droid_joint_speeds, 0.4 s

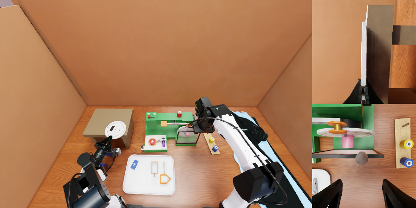R joints 16 100 102 -77 3 13, 359 -162 242, 27 1 -96, 4 -100 0, 49. L joints 43 87 19 67 58 91, 328 360 203, 96 -27 0, 0 0 -100, 5. Camera -41 52 863, 70 5 -71, 3 -100 -3

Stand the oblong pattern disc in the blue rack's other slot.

[0.00, 0.00, 0.00, 0.00, 0.00, 0.00, 0.45, 0.15, -0.83, 0.10, -1.11, -0.01, -0.02, 1.00]
